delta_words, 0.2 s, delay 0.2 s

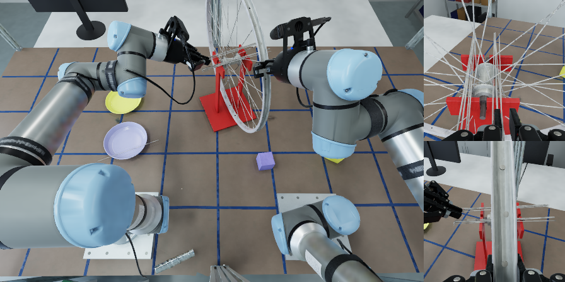R 142 451 472, -26 64 72, 94 0 34, 24. L -22 563 608, 77 57 29, 36 0 -93, 13. Camera 942, 0 89 46, 100 0 0

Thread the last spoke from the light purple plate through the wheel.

R right 0 tipaway 0 close 24 L up 5 tipaway 0 open 1
